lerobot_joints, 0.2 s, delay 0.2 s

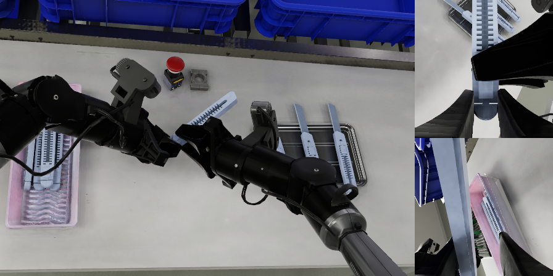R joints 6 78 -41 90 35 -22, 334 -123 199, 61 64 -47, -31 -35 -88, 31. L joints -37 104 -86 -48 48 35, 320 -89 209, 7 -75 -66, -76 -47 46, 21. Camera 5 0 875, 43 -20 -88, -10 -98 18
{"right_j1.pos": 6.2, "right_j2.pos": 77.9, "right_j3.pos": -40.6, "right_j4.pos": 90.0, "right_j5.pos": 35.1, "right_j6.pos": -21.5, "right_grip.pos": 31, "left_j1.pos": -37.1, "left_j2.pos": 104.2, "left_j3.pos": -86.3, "left_j4.pos": -48.4, "left_j5.pos": 48.4, "left_j6.pos": 34.9, "left_grip.pos": 21}

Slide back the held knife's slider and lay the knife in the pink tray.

{"right_j1.pos": 3.9, "right_j2.pos": 72.3, "right_j3.pos": -42.1, "right_j4.pos": 77.8, "right_j5.pos": 39.4, "right_j6.pos": -10.4, "right_grip.pos": 31, "left_j1.pos": -37.2, "left_j2.pos": 104.1, "left_j3.pos": -86.3, "left_j4.pos": -48.8, "left_j5.pos": 48.1, "left_j6.pos": 35.1, "left_grip.pos": 0}
